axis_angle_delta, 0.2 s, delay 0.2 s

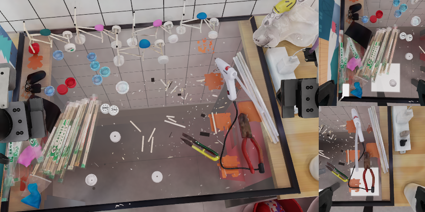R 275 -274 310, 46 1 -89, -1 -100 -2, 90. L 277 282 308, 47 2 -88, 2 -100 -1, 90. Camera 56 28 853, 38 -3 -93, -8 -100 0

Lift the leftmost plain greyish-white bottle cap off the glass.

right position: -0.5 2.3 -1.5; rotation: -0.06 0.60 0.80 1.1; gripper: 8.1
